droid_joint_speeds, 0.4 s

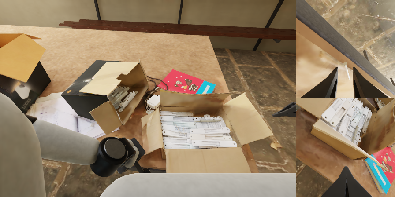R joints -26 81 -44 -67 50 -88 -85, 372 -372 164, 7 83 -56, 75 32 58, 0. L joints -65 54 -115 -131 -49 43 -60, 278 142 14, 17 19 -97, -67 75 3, 21. Torso joints 640. Base. Camera 65 62 553, 70 0 -71, 0 -100 0

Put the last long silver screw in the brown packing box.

[0.00, 0.00, 0.00, 0.00, 0.00, 0.00, 0.00, 1.00, 0.00, 0.00, 0.00, 0.01, 0.00, 0.01, 0.01, 0.75, 0.000, 0.000, 0.000, 0.000]
